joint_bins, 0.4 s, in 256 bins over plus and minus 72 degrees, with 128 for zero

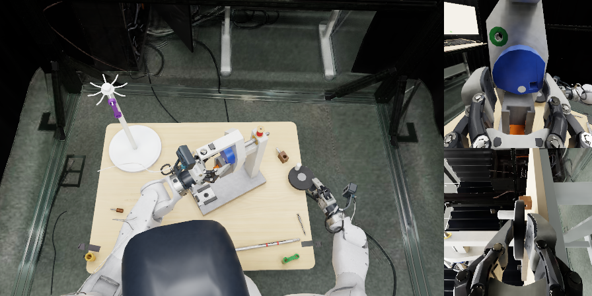R joints -87 -49 83 -46 48 -33 49, 484 -429 32, 92 40 -1, -1 0 -100, 15. L joints 80 -87 -64 -92 70 -34 3, 464 -75 300, 47 -84 27, -88 -47 7, 66. Camera 17 -44 1255, 44 -3 -90, -1 -100 2

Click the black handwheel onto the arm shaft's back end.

113 136 135 101 135 143 117 0 128 128 128 128 128 128 128 50
